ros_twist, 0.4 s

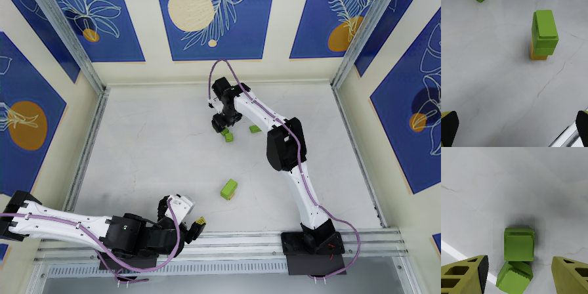R 465 -23 55, 21 15 -97, 60 -80 0, 51. L 91 97 119, 63 -50 -60, -62 -78 -1, 92. Camera -112 -6 851, 51 0 -86, -2 -100 -1

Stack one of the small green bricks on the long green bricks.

right_twist: {linear: {x: 0.005, y: 0.003, z: -0.032}, angular: {x: -0.02, y: 0.05, z: 0.00}}
right_gripper: {position: 0.051}
left_twist: {linear: {x: 0.000, y: 0.000, z: 0.000}, angular: {x: 0.00, y: 0.00, z: 0.00}}
left_gripper: {position: 0.093}
